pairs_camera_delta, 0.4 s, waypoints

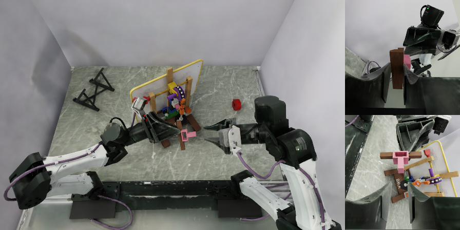R 110 58 652, -94 9 34, -14 -98 -11, 29. L 13 46 692, 91 -37 -19, -15 13 -98, 21. Camera 963, 1 -51 -86

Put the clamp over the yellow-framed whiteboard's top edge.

R: position x=-16 y=+2 z=+3 rotation rx=+0.1 ry=+0.4 rz=-0.2 grip=+1 | L: position x=-1 y=+0 z=-1 rotation rx=+0.3 ry=+0.5 rz=+0.3 grip=-21
